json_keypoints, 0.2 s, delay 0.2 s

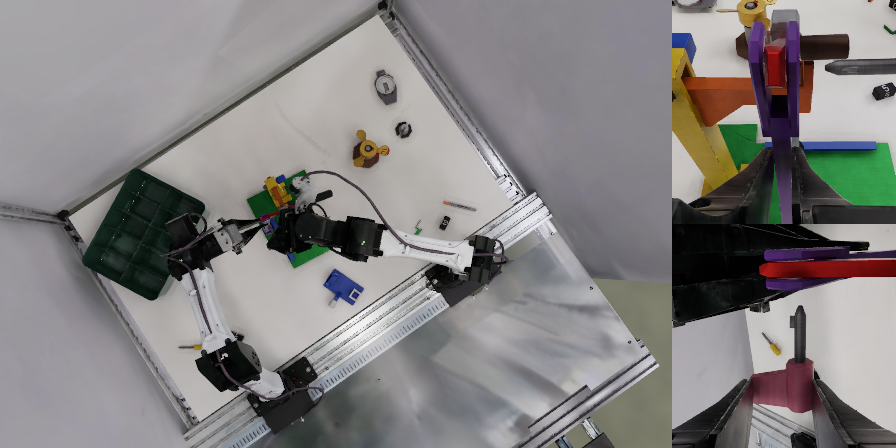R 321 71 286, 56 58 -59, -11 -65 -75, 34. L 386 81 221, -12 -99 -10, -99 12 0, 9. Camera 205 -15 1425, 6 -4 -100, -56 -83 0
{"right": {"points": [253.9, 1.3, 356.1, 324.4, 89.0, 306.3, 318.2, 53.9, 265.3]}, "left": {"points": [400.1, 199.6, 232.5, 371.7, 82.7, 220.7, 400.3, 79.3, 220.8]}}

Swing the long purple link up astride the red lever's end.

{"right": {"points": [259.4, 5.9, 362.4, 329.3, 82.9, 301.7, 327.2, 70.2, 286.4]}, "left": {"points": [400.0, 199.6, 232.5, 376.1, 82.1, 220.7, 395.9, 79.8, 220.8]}}
